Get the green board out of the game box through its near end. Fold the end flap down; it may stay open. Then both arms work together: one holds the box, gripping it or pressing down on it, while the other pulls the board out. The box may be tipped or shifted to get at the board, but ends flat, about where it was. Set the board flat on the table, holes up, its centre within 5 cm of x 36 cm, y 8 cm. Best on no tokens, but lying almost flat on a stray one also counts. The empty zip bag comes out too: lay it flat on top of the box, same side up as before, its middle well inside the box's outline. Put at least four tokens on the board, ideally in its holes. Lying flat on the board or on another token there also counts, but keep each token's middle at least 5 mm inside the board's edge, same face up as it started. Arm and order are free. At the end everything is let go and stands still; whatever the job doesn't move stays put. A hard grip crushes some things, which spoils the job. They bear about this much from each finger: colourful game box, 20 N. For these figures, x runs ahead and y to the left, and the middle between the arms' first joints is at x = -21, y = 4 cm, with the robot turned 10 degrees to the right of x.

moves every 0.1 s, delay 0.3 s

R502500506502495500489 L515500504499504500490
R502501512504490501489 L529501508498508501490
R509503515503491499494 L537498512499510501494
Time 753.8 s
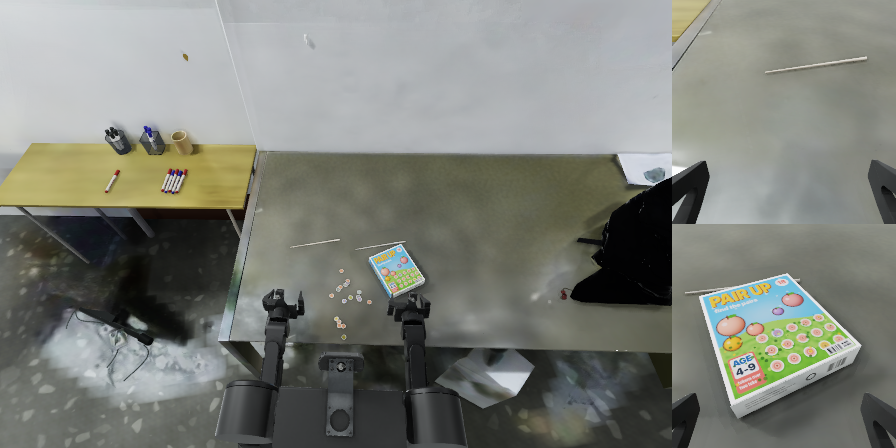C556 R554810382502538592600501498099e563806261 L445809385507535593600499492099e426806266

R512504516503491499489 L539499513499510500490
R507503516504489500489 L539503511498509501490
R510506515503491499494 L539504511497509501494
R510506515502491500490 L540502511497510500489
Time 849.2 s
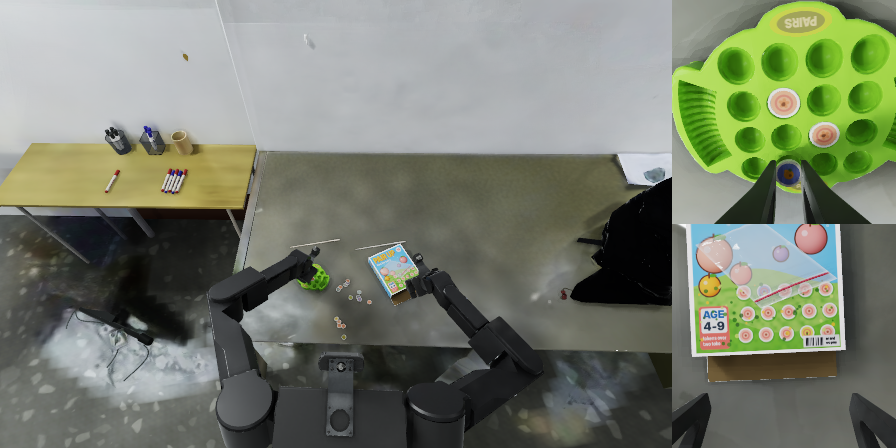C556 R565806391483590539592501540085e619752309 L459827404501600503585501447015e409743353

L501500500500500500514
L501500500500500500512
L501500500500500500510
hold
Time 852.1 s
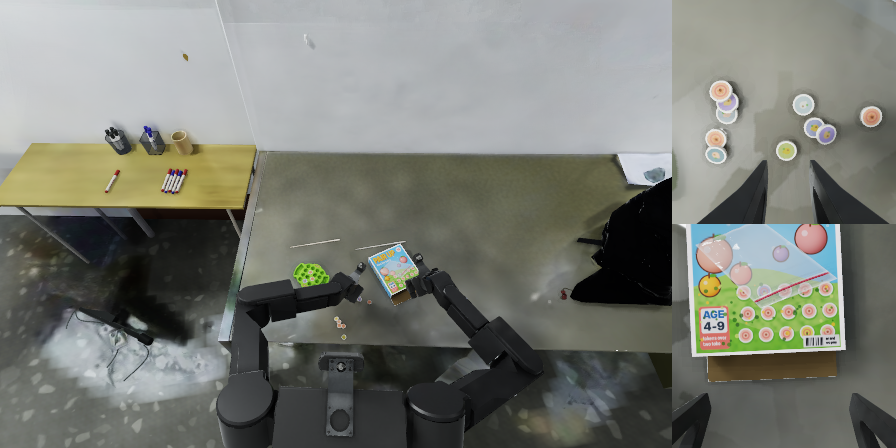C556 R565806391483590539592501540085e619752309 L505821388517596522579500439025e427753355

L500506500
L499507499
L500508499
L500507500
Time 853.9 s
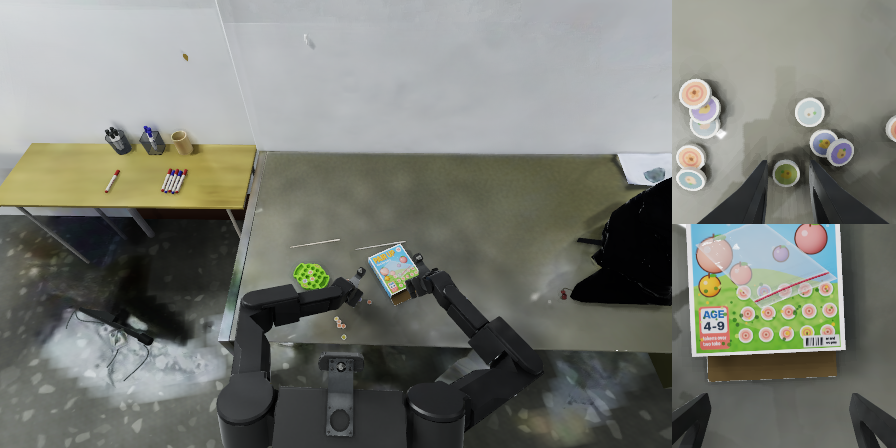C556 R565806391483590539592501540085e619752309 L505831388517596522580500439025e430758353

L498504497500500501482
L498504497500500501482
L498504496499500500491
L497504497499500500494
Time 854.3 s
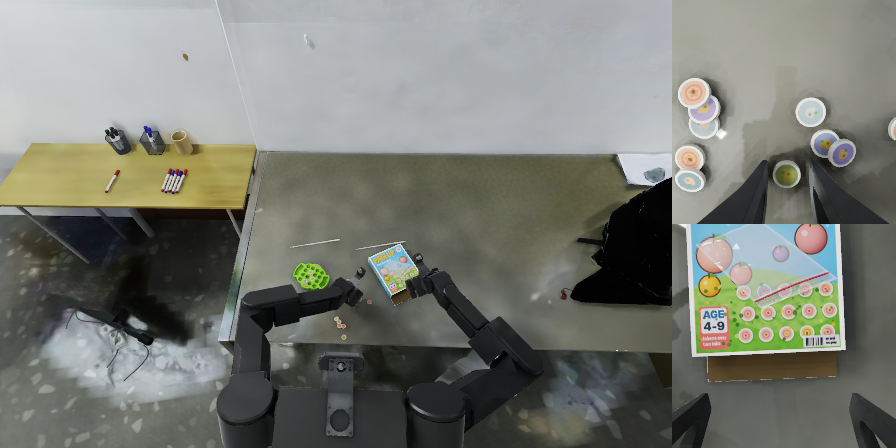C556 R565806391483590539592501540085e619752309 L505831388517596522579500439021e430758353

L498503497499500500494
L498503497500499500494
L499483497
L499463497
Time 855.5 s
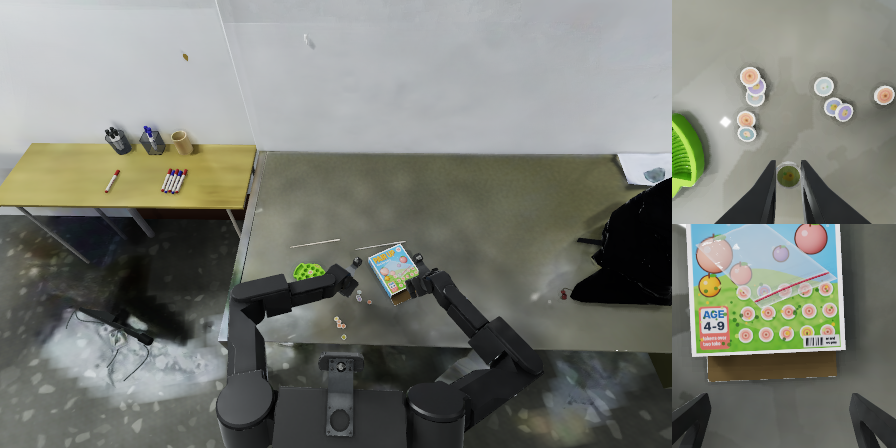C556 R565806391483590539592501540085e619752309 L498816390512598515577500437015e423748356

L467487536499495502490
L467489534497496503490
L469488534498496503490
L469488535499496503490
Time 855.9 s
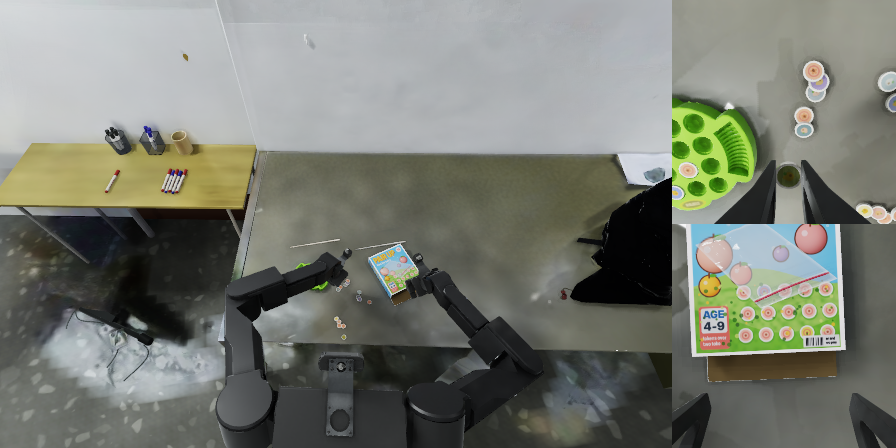C556 R565806391483590539592501540085e619752309 L488816399507599509577500437015e421744357

L473491530498498502490
L475493528498497502490
L486491521499497501490
L496496514e509490505
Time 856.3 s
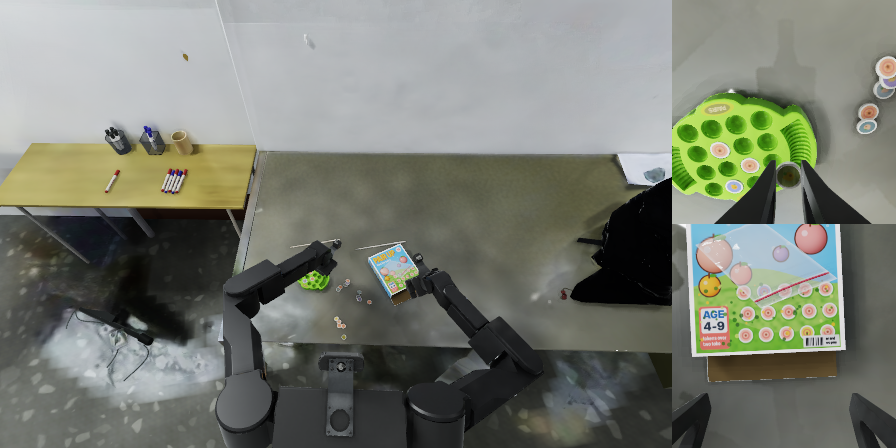C556 R565806391483590539592501540085e619752309 L476817408502600503578500437015e421741358

L501501509e509493504
L499503508
L501501507
L502500506
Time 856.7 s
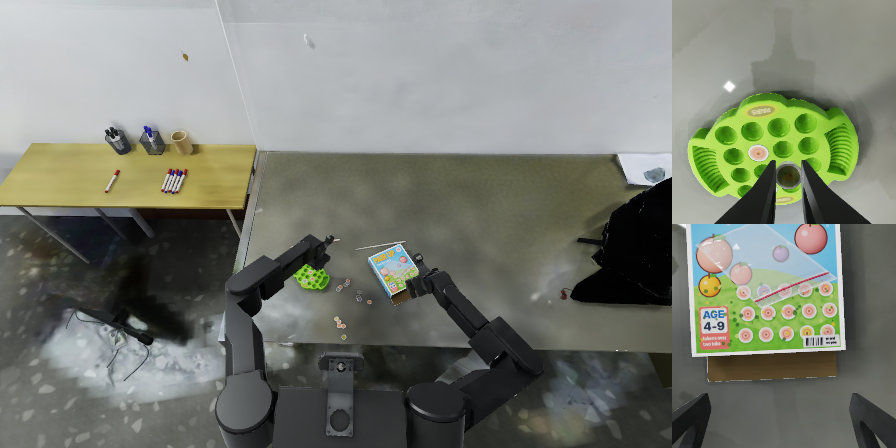C556 R565806391483590539592501540085e619752309 L471819413501600500580499439015e422739359

L502502504
L503502503
L502502502
L503502503
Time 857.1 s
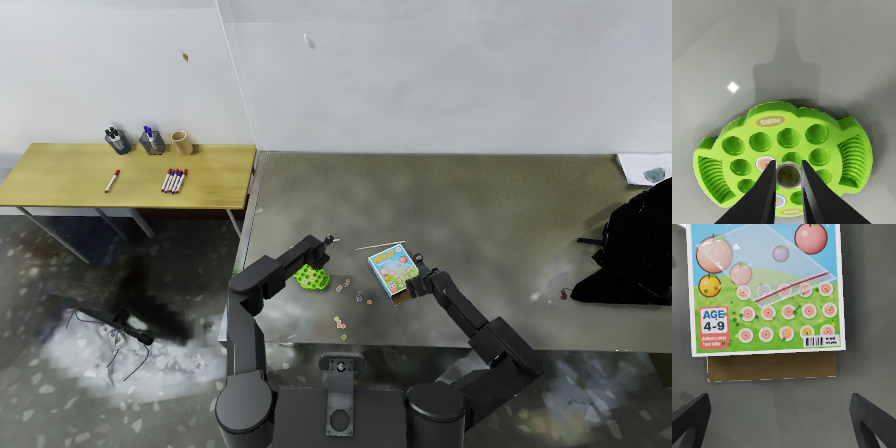C556 R565806391483590539592501540085e619752309 L470821415500600502580501439015e424740359

L503501503
L502499503
L502497503
L502495504
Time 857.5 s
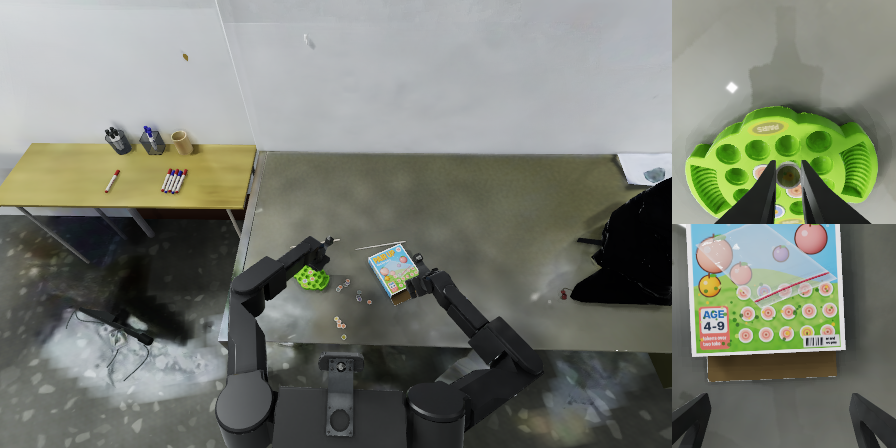C556 R565806391483590539592501540085e619752309 L470823415501600501580500440015e425741359

L502495504
L502495504
L502496503
L502495503
L501496502
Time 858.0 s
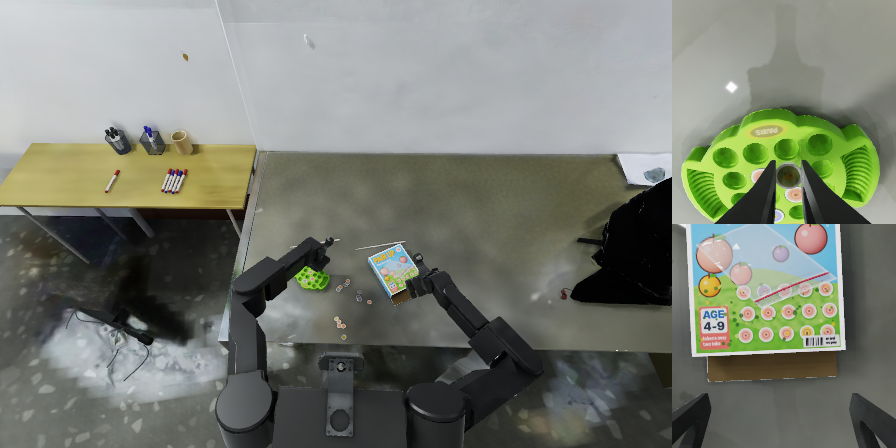C556 R565806391483590539592501540085e619752309 L470824415501600501580500440015e426741359

L501497502
L501497502
L501497502
L501497502
L501498502
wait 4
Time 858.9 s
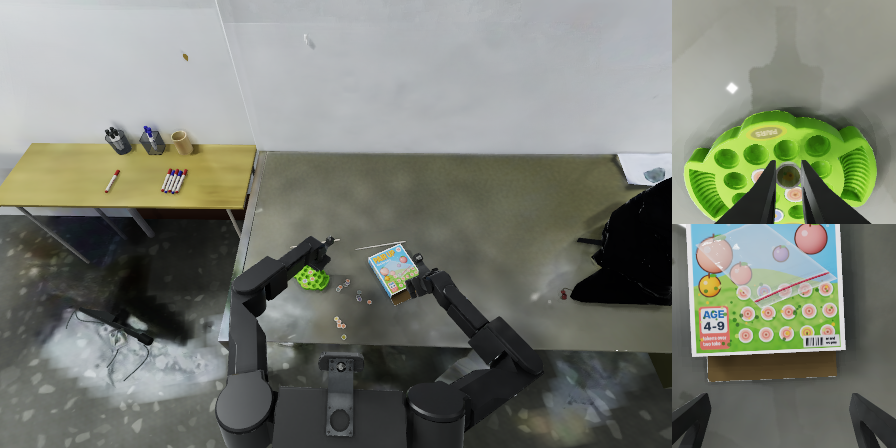C556 R565806391483590539592501540085e619752309 L471823415501600501580500439015e426741359

L500503501
L500505501
L501507501
L501509501
L500508500
L499506498
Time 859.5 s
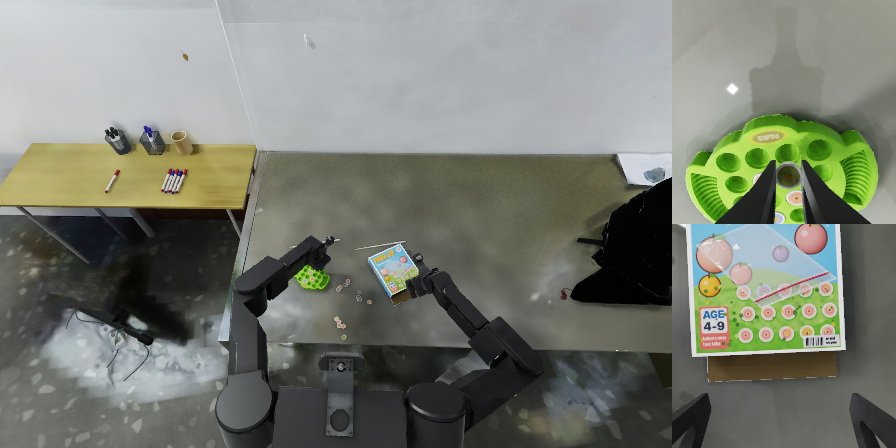C556 R565806391483590539592501540085e619752309 L471824416501600502579500439015e427741359

L498506496
L498506496
L498506496
L498506496
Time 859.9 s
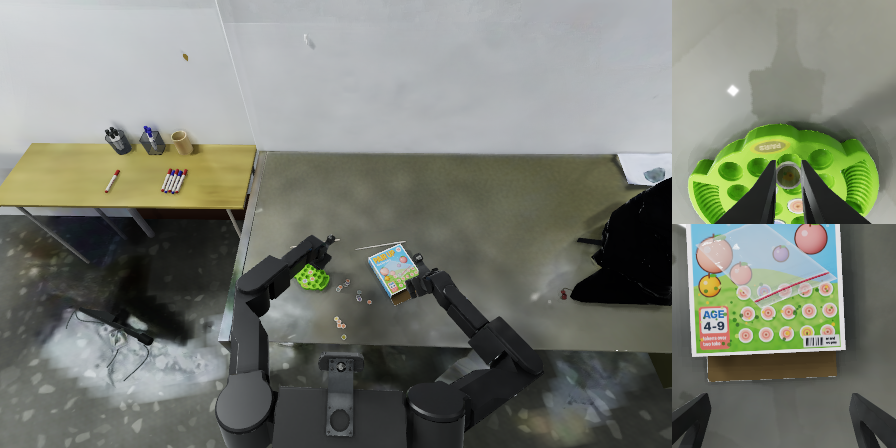C556 R565806391483590539592501540085e619752309 L472824417501600502579501439015e429741360

L498505496
L498503498
hold
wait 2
L499502500
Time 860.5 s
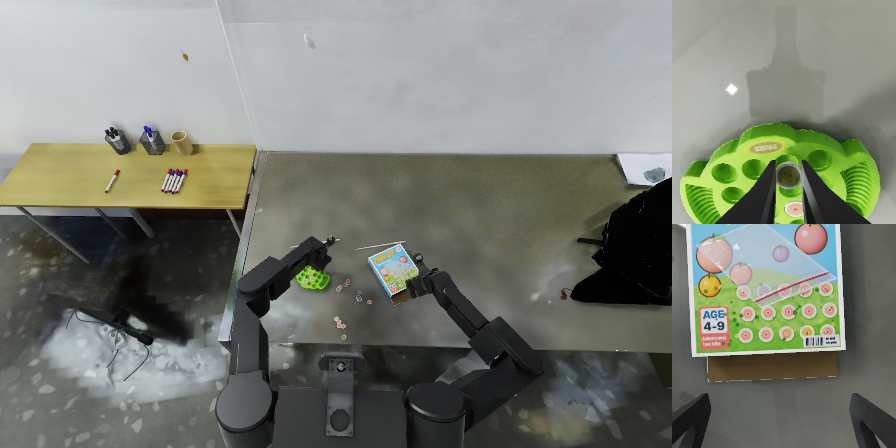C556 R565806391483590539592501540085e619752309 L472825416501600502579500439015e429742359

L500504499
L498505499
L498506499
L499504501
L501503502
L503502501
L502501500
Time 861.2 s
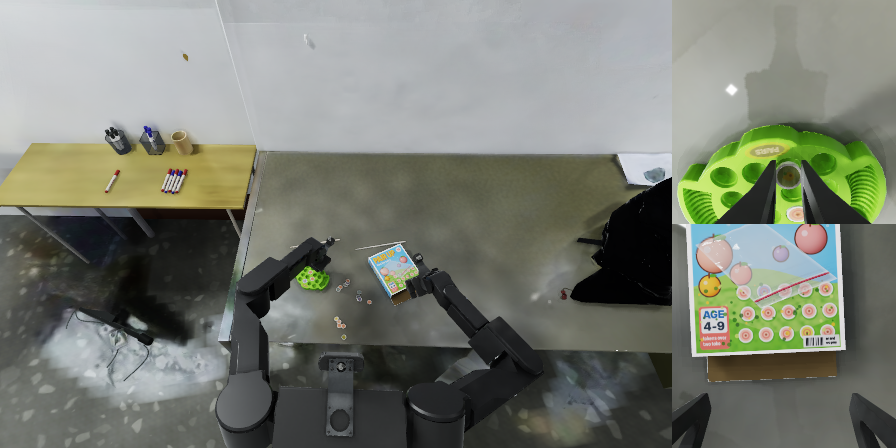C556 R565806391483590539592501540085e619752309 L471827416501600502580500439015e429743359

L501501500500500500514
L501501500500500500512
L501501499500500501510
hold
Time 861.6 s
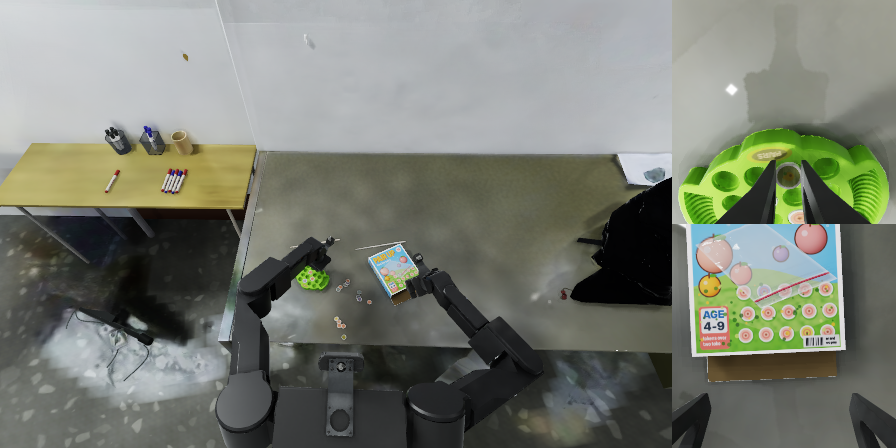C556 R565806391483590539592501540085e619752309 L471827417501600502580500440015e430743359

L502501499
L502501499
L502489499
L501478499
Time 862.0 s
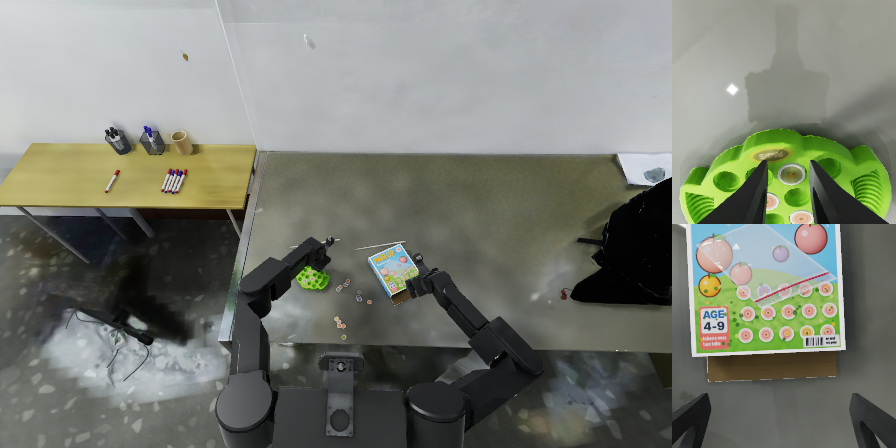C556 R565806391483590539592501540085e619752309 L471827417501600502580500440025e430743359

L502461494501502498540
L496446493502501498540
L495459497502501498531
L503478501502501497511
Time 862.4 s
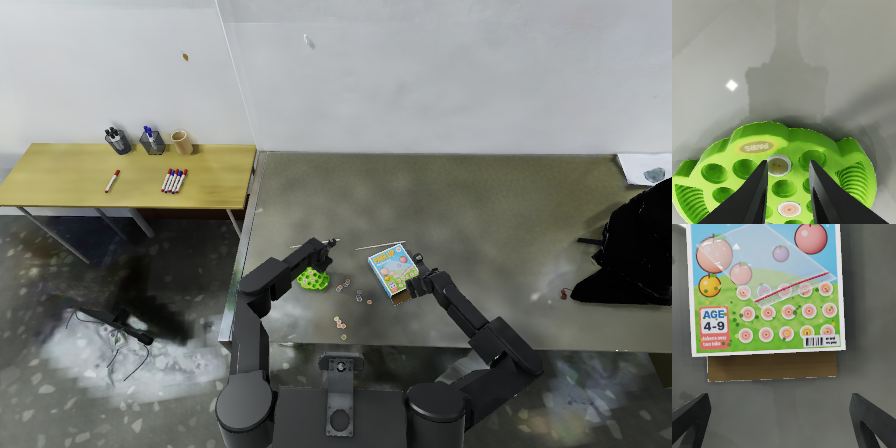C556 R565806391483590539592501540085e619752309 L472825414499600500579501439032e429742359

L507492500
L506494499
L505495500
L505495500
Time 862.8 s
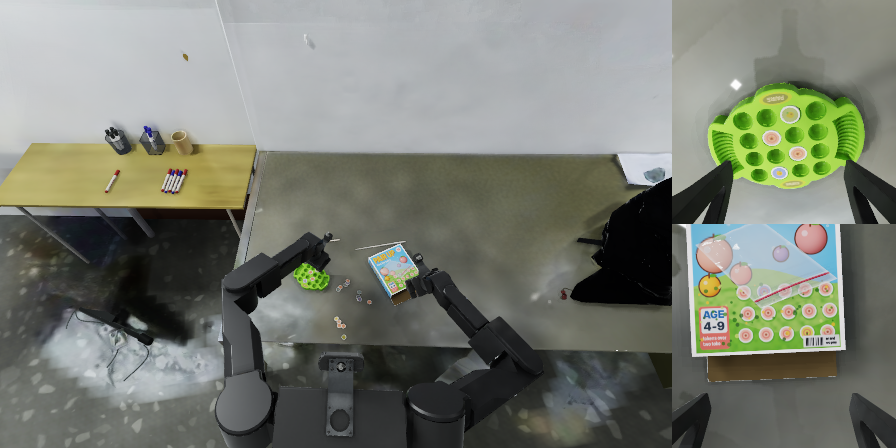C556 R565806391483590539592501540085e619752309 L469814414499600502580502439069e420736359

L503495501
L502496501
L500498501
hold
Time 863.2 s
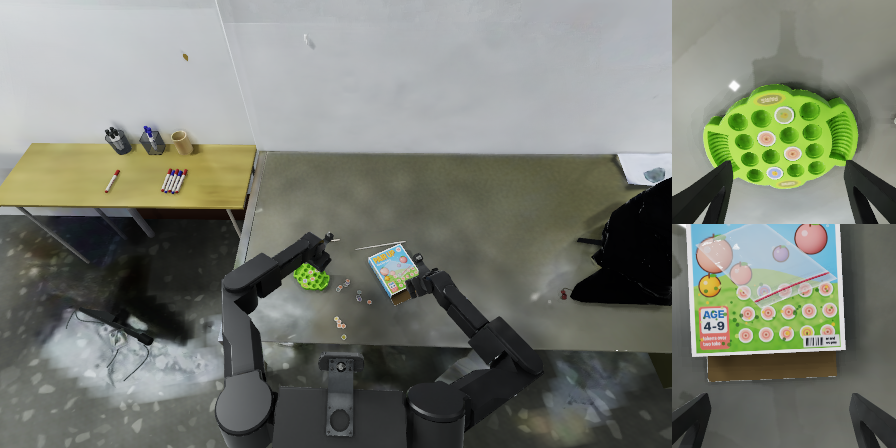C556 R565806391483590539592501540085e619752309 L470813413500600502579501439069e420736359

hold
hold
hold
hold
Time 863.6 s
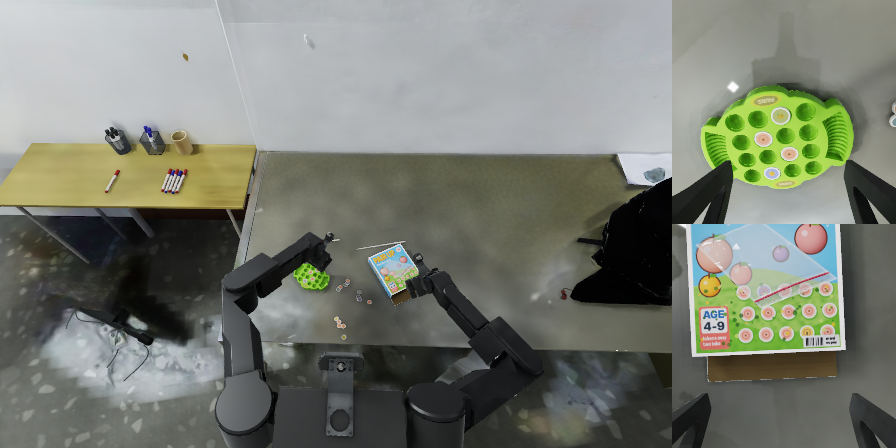C556 R565806391483590539592501540085e619752309 L471813413501600501579500439069e420736359

hold
hold
hold
hold
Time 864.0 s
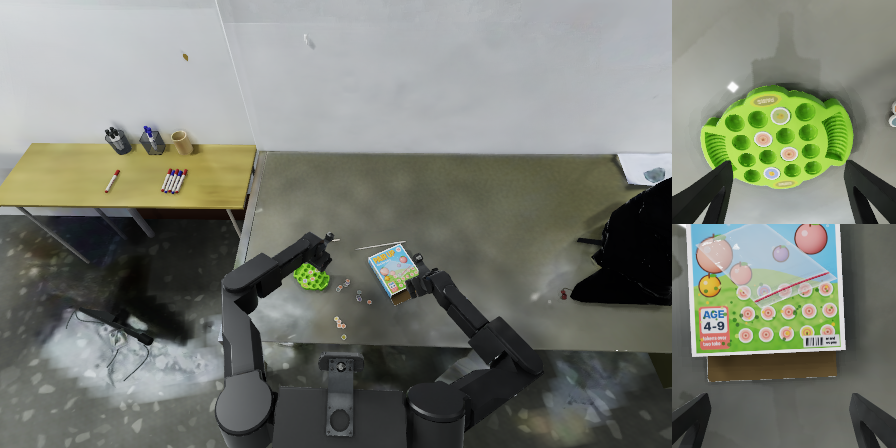C556 R565806391483590539592501540085e619752309 L471813413501600501579500439069e420736359

hold
hold
hold
hold
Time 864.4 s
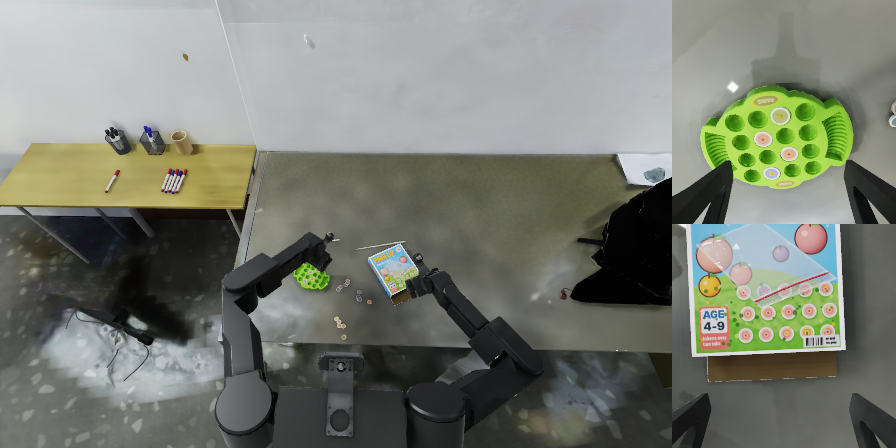C556 R565806391483590539592501540085e619752309 L471813413501600501579500439069e420736359

done
